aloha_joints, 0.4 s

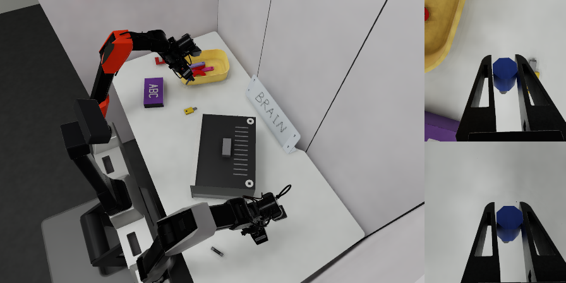R joints -7 109 -78 35 1 4, 378 -380 92, 40 2 -92, -12 -99 -7, 17. L joints -3 118 -102 48 -2 -13, 433 297 127, 44 -9 -89, 9 -99 14, 17. Camera 107 -571 1157, 23 45 -86, 90 -45 0
[-0.054, 2.058, -1.781, 0.845, -0.043, -0.229, 0.17, -0.126, 1.911, -1.365, 0.619, 0.025, 0.076, 0.17]

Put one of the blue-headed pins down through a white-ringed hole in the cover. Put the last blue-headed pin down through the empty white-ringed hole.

[-0.171, 2.085, -1.837, 0.759, 0.005, -0.245, 0.03, -0.111, 1.815, -1.179, 0.386, 0.036, 0.053, 0.00]
